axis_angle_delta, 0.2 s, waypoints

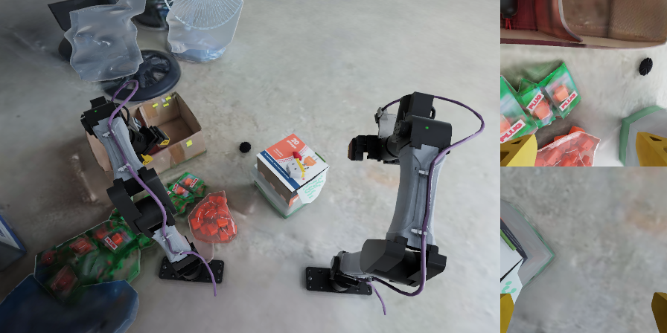R 280 -277 305, 47 0 -88, -2 -100 -1, 93. L 308 364 228, 40 -28 -87, 58 -66 48, 64. Camera -180 36 894, 56 4 -83, 7 -100 0

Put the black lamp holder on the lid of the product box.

right position: 0.0 0.0 0.0
left position: 2.9 9.8 0.1; rotation: 0.72 -0.67 -0.18 13.8; gripper: 6.4
